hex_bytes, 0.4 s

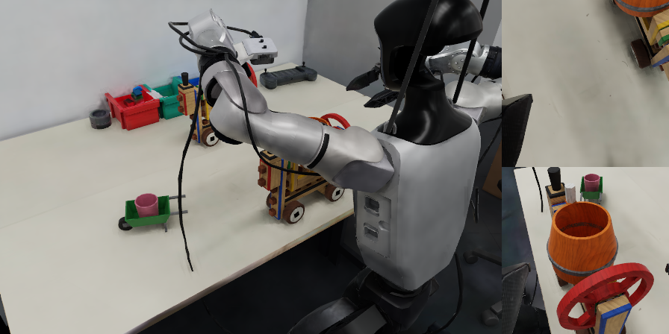R 226 368 799, -90 34 -26, -27 2 96, 79. L -4 356 753, 41 86 31, 24 23 -94, 82. Camera 625, 0 57 82, 100 0 0

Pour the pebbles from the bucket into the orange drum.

80080080080080080007A4FD80E6937D634E985001
